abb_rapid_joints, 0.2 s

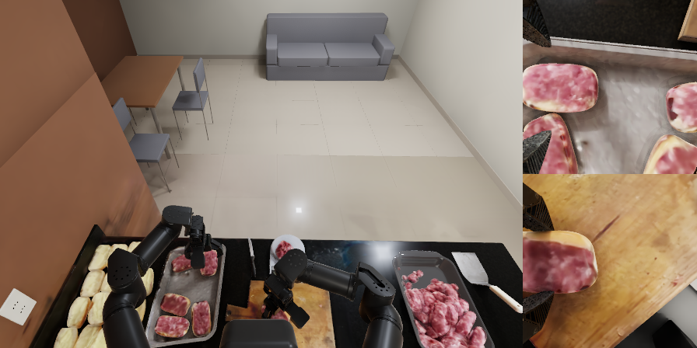R joints -70 -30 84 -100 31 -65 80, 317 -54 48, 0 0 -100, -71 70 0, 67. L joints -86 38 -91 -57 -21 -61 -69, 519 246 79, 0 0 -100, -14 99 -1, 95. Camera -43 -23 1188, 70 3 -71, 3 -100 -1
T_ROB_R: MoveAbsJ [-70.3,-29.6,84.2,-100.0,30.8,-65.3,80.4], vmax, fine, tool0;
T_ROB_R: g_MoveTo 67.0;
T_ROB_L: MoveAbsJ [-85.6,37.6,-91.4,-56.6,-20.9,-60.7,-69.3], vmax, fine, tool0;
T_ROB_L: g_MoveTo 94.6;

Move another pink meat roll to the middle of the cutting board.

T_ROB_R: MoveAbsJ [-69.6,-29.4,84.0,-99.6,31.9,-65.6,79.8], vmax, fine, tool0;
T_ROB_R: g_MoveTo 64.2;
